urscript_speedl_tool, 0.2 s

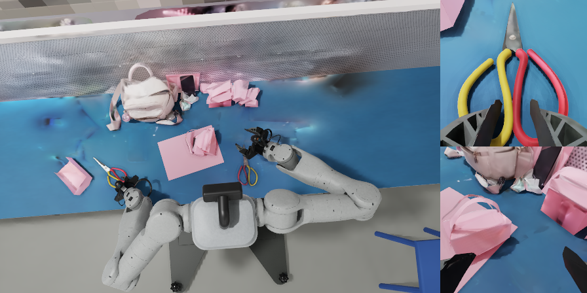R 73 1423 350, -65 59 47, 59 0 81, 82. L -526 1601 177, -58 66 47, 63 0 78, 31. Camera 1615, -2 98 21, 100 2 0

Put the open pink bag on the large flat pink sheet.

speedl(in_tool([0.000, 0.000, 0.000, 0.00, 0.00, 0.00]), a=5) # right
rq_move(1) # right
speedl(in_tool([0.091, -0.019, -0.067, 0.00, 0.01, 0.01]), a=5) # left
rq_move(159) # left
